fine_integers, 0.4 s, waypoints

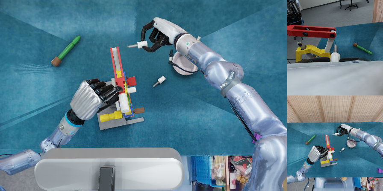R 532 -27 325, -28 87 -40, 95 20 -23, 17, tips -14 95 110, -33 107 139, -35 76 91, -47 74 74, -61 70 60. L 374 32 375, 20 -95 -25, 30 -19 94, 18, tips 7 96 113, 29 109 143, 31 83 91, 43 84 73, 56 79 58. Camera 235 -33 1152, 16 0 -99, 1 -100 0
53151,-2702,32497,-14011,-14855,-6438,1690,-1416,9547,11040,-3259,10705,13916,-3467,7625,9088,-4708,7416,7430,-6055,6952,6005,37382,3185,37534,17769,4206,-326,1784,718,9642,11332,2944,10894,14330,3061,8342,9078,4295,8440,7256,5640,7886,5818

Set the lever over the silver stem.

53129,-2684,32508,-13997,-14871,-6432,0,-1423,9541,11061,-3256,10680,13905,-3466,7625,9087,-4708,7417,7430,-6055,6952,6005,37541,3215,37668,17807,3785,453,0,741,9621,11401,2938,10839,14305,3060,8342,9077,4294,8440,7255,5640,7886,5817
